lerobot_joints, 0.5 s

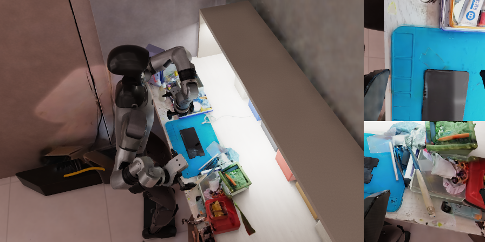R joints 14 -38 -65 -49 10 77 84, 172 -273 153, 74 32 -59, 39 -92 0, 81. L joints -129 22 -110 -5 32 -76 -24, 164 53 89, -6 29 -95, 97 25 2, 80. Camera 101 -850 1196, 5 62 -78, 100 -8 0
{"right_j1.pos": 13.7, "right_j2.pos": -38.3, "right_j3.pos": -65.3, "right_j4.pos": -49.1, "right_j5.pos": 10.0, "right_j6.pos": 77.1, "right_j7.pos": 84.2, "right_grip.pos": 100, "left_j1.pos": -129.1, "left_j2.pos": 22.4, "left_j3.pos": -110.1, "left_j4.pos": -5.1, "left_j5.pos": 31.8, "left_j6.pos": -75.7, "left_j7.pos": -23.9, "left_grip.pos": 99}

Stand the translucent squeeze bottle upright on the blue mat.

{"right_j1.pos": 13.7, "right_j2.pos": -38.3, "right_j3.pos": -65.3, "right_j4.pos": -49.1, "right_j5.pos": 10.0, "right_j6.pos": 77.1, "right_j7.pos": 84.2, "right_grip.pos": 100, "left_j1.pos": -134.1, "left_j2.pos": 29.3, "left_j3.pos": -117.5, "left_j4.pos": -18.8, "left_j5.pos": 26.4, "left_j6.pos": -75.4, "left_j7.pos": -27.0, "left_grip.pos": 100}
